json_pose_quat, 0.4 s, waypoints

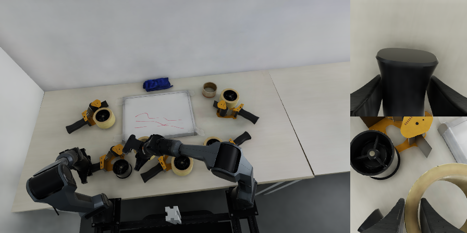R 202 127 124, 18 40 -90, 90 -44 -2, 16. L 185 391 30, -1 0 -100, 98 19 -1, 47. Camera -114 -22 1001, 50 -3 -87, -9 -100 -2
{"right": {"position": [0.202, 0.127, 0.124], "rotation": [0.126, -0.828, -0.514, -0.187], "gripper": 0.016}, "left": {"position": [0.185, 0.391, 0.030], "rotation": [0.004, -0.637, -0.771, 0.005], "gripper": 0.047}}

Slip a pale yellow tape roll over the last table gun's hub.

{"right": {"position": [0.208, 0.131, 0.157], "rotation": [0.132, -0.823, -0.514, -0.203], "gripper": 0.000}, "left": {"position": [0.184, 0.391, 0.031], "gripper": 0.003}}
